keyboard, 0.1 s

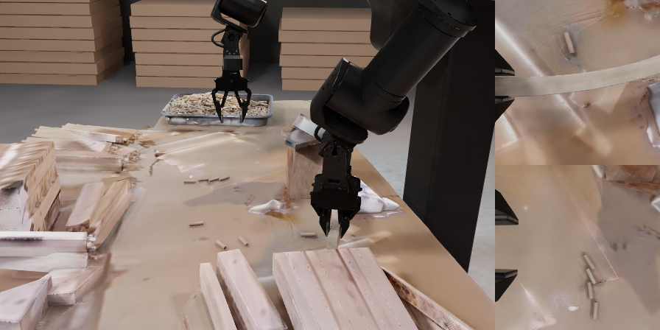R -43 446 1420, 1 98 -19, -100 -1 -7, 45. L 170 509 919, 7 97 25, 97 -1 -26, 19. Camera 580, 0 38 93, 100 0 0

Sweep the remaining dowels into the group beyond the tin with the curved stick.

L> a1 f9 x19
